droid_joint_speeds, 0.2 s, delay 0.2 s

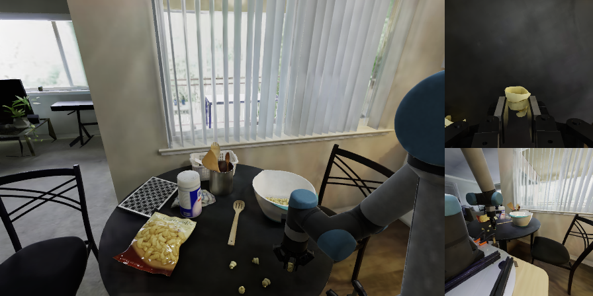R joints -175 -78 146 -158 -90 34, 327 163 65, 1 0 -100, -48 -88 0, 18. Camera -97 527 744, 88 -25 -41, -27 -96 0

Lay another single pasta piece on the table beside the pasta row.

[0.00, 0.03, 0.00, -0.04, 0.00, 0.00, 0.79]
